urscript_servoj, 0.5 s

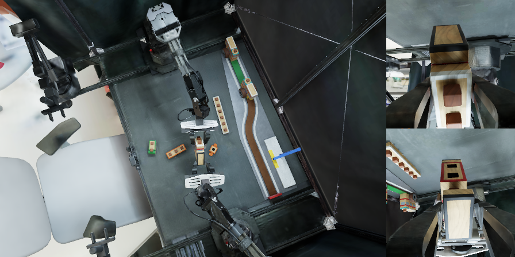R joints 19 -29 43 -31 41 -124, -40 -131 205, 12 66 -74, -96 28 9, 30. L joints 6 8 13 -39 30 -133, -19 -66 179, -25 -69 -67, 96 -28 -7, 31. Camera -107 -197 1349, 8 18 -98, 93 -37 1
servoj([0.3379, -0.5093, 0.7490, -0.5414, 0.7213, -2.1710]) # right
rq_move(131) # right
servoj([0.1071, 0.1479, 0.2313, -0.6762, 0.5159, -2.3202]) # left
rq_move(128) # left

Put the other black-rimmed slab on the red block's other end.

servoj([0.3262, -0.5026, 0.7561, -0.5442, 0.7107, -2.1711]) # right
rq_move(255) # right
rq_move(255) # left
